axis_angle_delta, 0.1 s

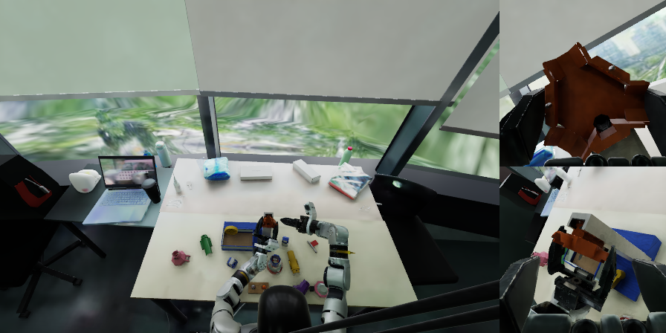R 410 -60 212, 42 81 -40, 42 -57 -70, 70. L 432 6 168, 87 -23 44, 3 -86 -51, 68. Camera -73 66 1016, 70 4 -71, 6 -100 0

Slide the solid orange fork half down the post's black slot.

right position: 0.0 0.0 0.0; gripper: 7.0
left position: 0.1 0.1 -1.2; rotation: 0.51 0.84 0.19 2.6; gripper: 2.7
